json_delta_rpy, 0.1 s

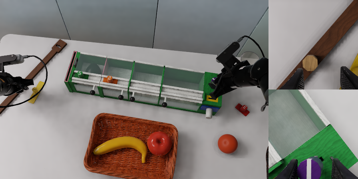R 444 -254 136, 29 33 -90, 77 -64 1, 36. L 373 434 61, 37 10 -92, 29 -96 1, 35. Camera 20 -35 939, 41 5 -91, 12 -99 0

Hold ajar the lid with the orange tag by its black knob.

{"right": {"position": {"x": -1.6, "y": 0.0, "z": 12.0}, "rotation": {"roll": 0.5, "pitch": 0.3, "yaw": 0.1}}, "left": {"position": {"x": -5.6, "y": -13.6, "z": 5.6}, "rotation": {"roll": 0.2, "pitch": -1.0, "yaw": -1.3}, "grip": 0.36}}
